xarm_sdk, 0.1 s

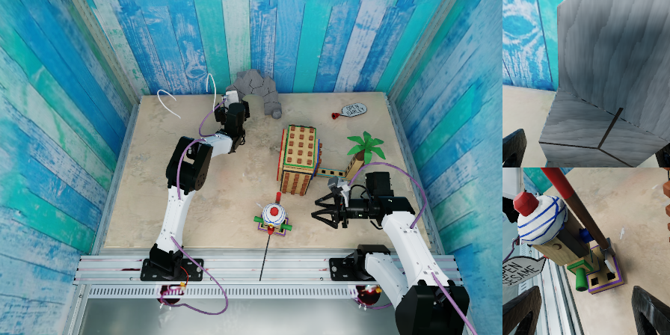R 150 -154 153, 16 91 -39, 82 -34 -47, 60. L 626 133 99, 96 18 -22, 19 -98 2, 90. Camera -152 25 943, 49 2 -87, 0 -100 -2
right.set_servo_cartesian([150.4, -154.4, 153.0, -130.0, -52.4, 23.8])
right.set_gripper_position(558)
left.set_servo_cartesian([625.9, 133.2, 99.0, 175.6, -77.2, 15.1])
left.set_gripper_position(839)

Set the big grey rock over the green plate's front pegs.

right.set_servo_cartesian([150.4, -154.3, 153.2, -129.9, -52.5, 23.9])
right.set_gripper_position(564)
left.set_servo_cartesian([627.1, 130.4, 91.4, 181.2, -75.4, 7.9])
left.set_gripper_position(850)
